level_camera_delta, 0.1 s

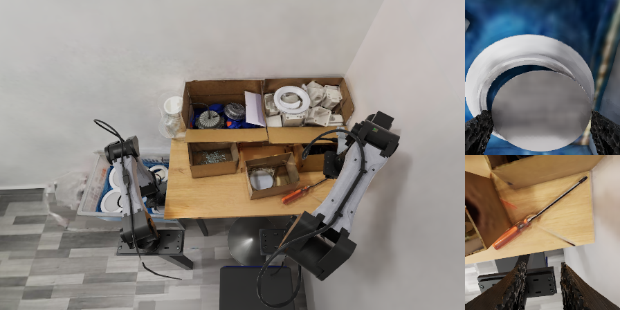R 291 668 301, 2 99 16, 98 0 -18, 33. L -344 1219 385, 5 100 2, 100 -5 -1, 87. Camera 848, 0 88 48, 100 0 0

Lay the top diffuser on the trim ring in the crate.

R500500500500500500499 L489502506503499505496
